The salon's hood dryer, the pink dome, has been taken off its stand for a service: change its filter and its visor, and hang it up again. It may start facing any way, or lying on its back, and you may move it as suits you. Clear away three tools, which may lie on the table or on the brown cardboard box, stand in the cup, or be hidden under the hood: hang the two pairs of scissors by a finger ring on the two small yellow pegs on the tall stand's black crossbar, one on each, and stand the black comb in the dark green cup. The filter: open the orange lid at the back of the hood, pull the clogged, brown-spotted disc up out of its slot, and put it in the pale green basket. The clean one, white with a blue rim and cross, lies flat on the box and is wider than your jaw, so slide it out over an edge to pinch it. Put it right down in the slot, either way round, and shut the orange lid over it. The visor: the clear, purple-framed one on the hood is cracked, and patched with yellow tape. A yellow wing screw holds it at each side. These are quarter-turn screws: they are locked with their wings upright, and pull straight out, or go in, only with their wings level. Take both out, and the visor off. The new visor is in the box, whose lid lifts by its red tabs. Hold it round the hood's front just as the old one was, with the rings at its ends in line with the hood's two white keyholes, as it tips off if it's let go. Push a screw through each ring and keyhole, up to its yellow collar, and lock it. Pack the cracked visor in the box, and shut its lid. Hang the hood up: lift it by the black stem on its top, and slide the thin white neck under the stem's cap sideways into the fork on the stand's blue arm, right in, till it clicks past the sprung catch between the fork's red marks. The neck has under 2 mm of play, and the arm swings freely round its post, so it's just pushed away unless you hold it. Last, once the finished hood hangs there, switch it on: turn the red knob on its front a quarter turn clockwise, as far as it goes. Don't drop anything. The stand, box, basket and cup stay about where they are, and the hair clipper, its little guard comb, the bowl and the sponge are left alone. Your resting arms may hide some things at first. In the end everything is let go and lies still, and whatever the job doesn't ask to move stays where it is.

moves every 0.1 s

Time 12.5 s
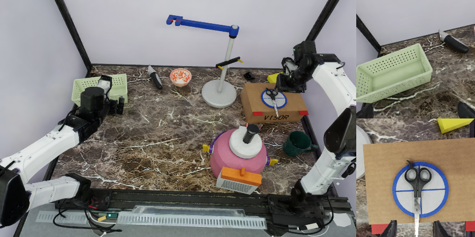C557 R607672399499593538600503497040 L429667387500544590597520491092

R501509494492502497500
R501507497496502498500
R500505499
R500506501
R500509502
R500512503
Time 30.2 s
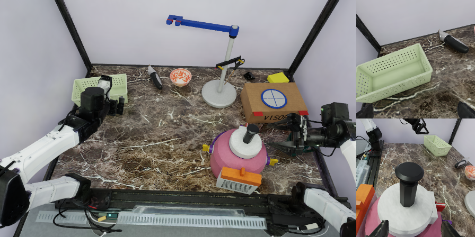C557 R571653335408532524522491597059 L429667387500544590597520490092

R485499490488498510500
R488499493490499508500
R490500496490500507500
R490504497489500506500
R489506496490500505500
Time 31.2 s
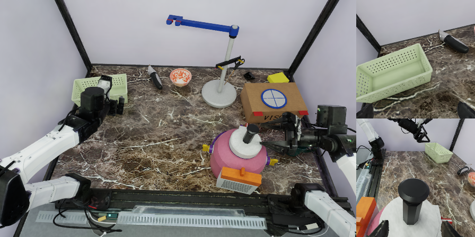C557 R566651334406526523522492597059 L429667387500544590597520490092

R499509494490499502500
R499508494491499502500
R499506494492499502500
R499503494495499502500
R499500496497499501500
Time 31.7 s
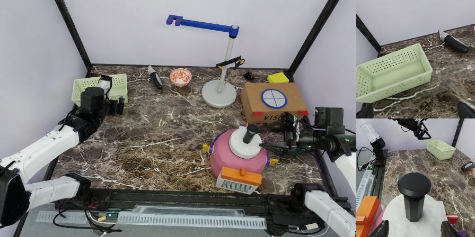C557 R565654334406527522522500597059 L429667387500544590597520490092

R499499497
R499498498
R499497499
R499497499
R499497500
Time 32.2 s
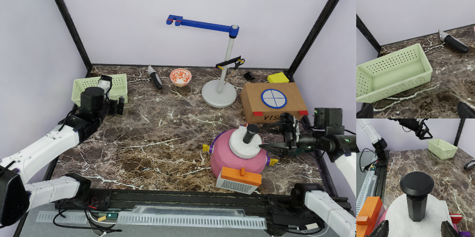C557 R565654333406526520522502598059 L429667387500544590597520490092

R500498500
R500498501
R500498501
R500498501
R500498501
R500498501
R500498501
R500498501
R500499501
hold
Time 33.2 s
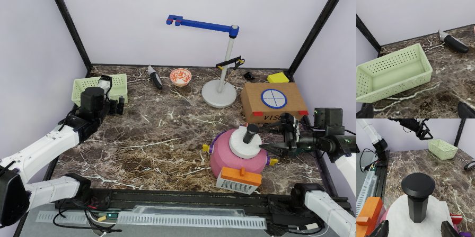C557 R565654333406526520522501598059 L429667387500544590597520490092

R496501502
R491504503
R485508505500500501500
R483514509
R485515513498504499500
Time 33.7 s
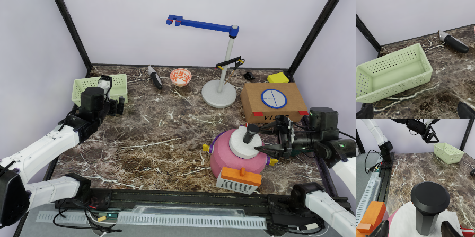C557 R560654331404524515516501599059 L429667387500544590597520490092

R490511515499506499500
R493509515499507499500
R494511514499507499500
R493512512499506498500
R493512512499505498500
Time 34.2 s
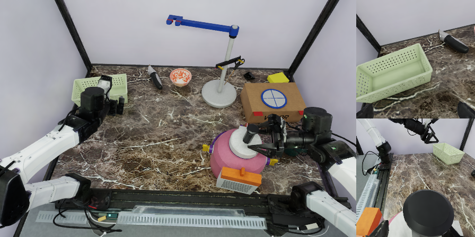C557 R556656333404523516517501599059 L429667387500544590597520490092

R494511512500505498500
R494513512499505498500
R496513511499505498500
R499511510499505498500
R501509509499505498500
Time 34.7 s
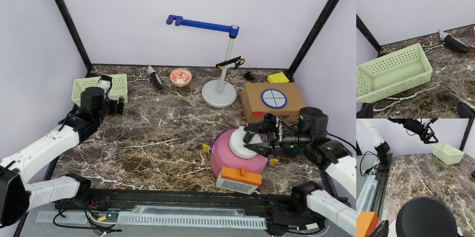C557 R554656334404523517518501598059 L429667387500544590597520490092

R502509508499505498500
R502510507499504498500
R502510507500504498460
R501509506500503498460
R501506505500502499460
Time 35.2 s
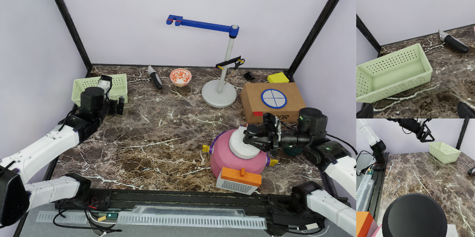C557 R554658336405524520521501598026 L429667387500544590597520490092

R501505502499501499475
R500505502499501499475
R500505501499501499475
R500505501
R501504501
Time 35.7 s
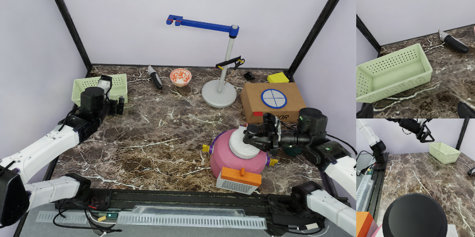C557 R554658336405523520521500598026 L429667387500544590597520490092

R501504500
R501504500
R500504500
R501504500
R501504500
R500504500
R500504500
R501504500
R501495500
R501487500
R501477500
R501468500
R501460499
R501453497
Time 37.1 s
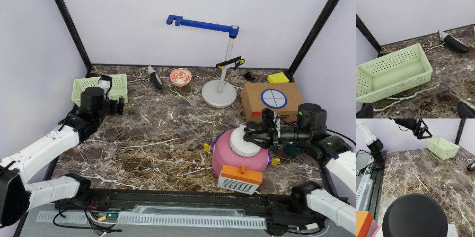C557 R554656338407529521523505597026 L429667387500544590597520490092

R500457495503499502490
R499459493505497504490
R490459498505498503490
R482457504504500501490
R471454512501505498490
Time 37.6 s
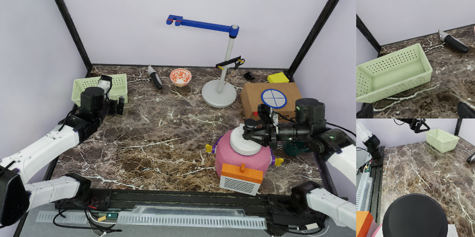C557 R552655339410537521526509596026 L429667387500544590597520490092

R465453519499510496490
R474455516500509499490
R475456520500513500490
R475456523500517500490
R469456527500522498490
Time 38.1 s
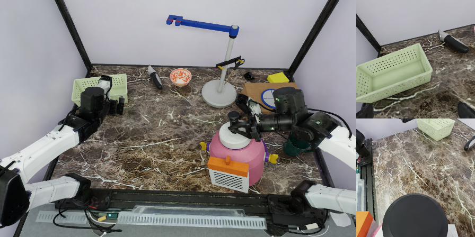C557 R541654345419553526539513591026 L429667387500544590597520490092

R465456529501524497490
R467457532504527499490
R469456534506529500490
R471456535509531502490
R471455536510532503490
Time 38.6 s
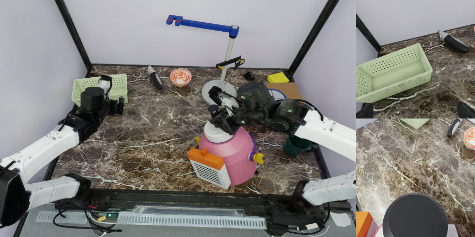C557 R529655351437567540559508580026 L429667387500544590597520490092

R473454536513532505490
R474453536515533507490
R476452535517533508490
R478452534519533509490
R479452533520532511490
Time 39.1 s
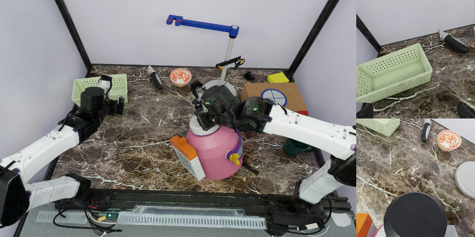C557 R516655360461567564582494557026 L429667387500544590597520490092

R481452532521532512490
R483452531523532513490
R483453529523532514490
R486454527524531515490
R487455525524530516490
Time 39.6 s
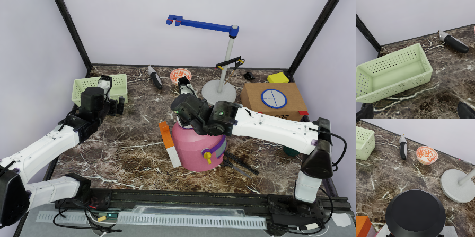C557 R507654367481555582594485532026 L429667387500544590597520490092

R491456522524528517490
R493456520523526518490
R497457516520522518490
R499458514518519517490
R502465510515514516490
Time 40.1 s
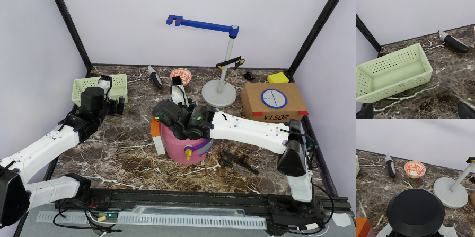C557 R502653372498538592599486508026 L429667387500544590597520490092

R503471507513511515490
R505478505511508513490
R505485504510507512490
R505490504508506511490
R505494503505504509490
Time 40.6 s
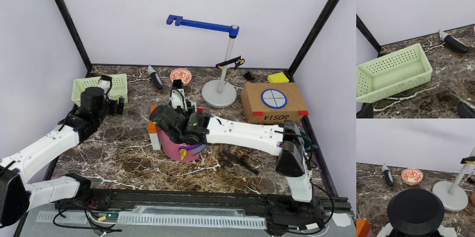C557 R501654373503528596600491499026 L429667387500544590597520490092

R503498503502502508490
R503503503501501507490
R502506503500500505490
R502509503499499504490
R501510503498498503490
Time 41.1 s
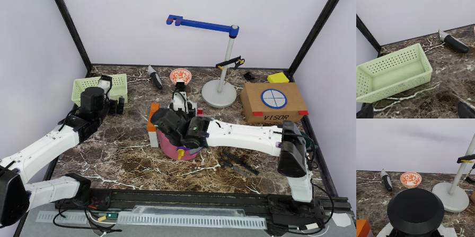C557 R503654373506523597600497495026 L429667387500544590597520490092

R500512503497498502490
R499515504496497501490
R498517504495497500490
R498518504495496500490
R498518504494496499490
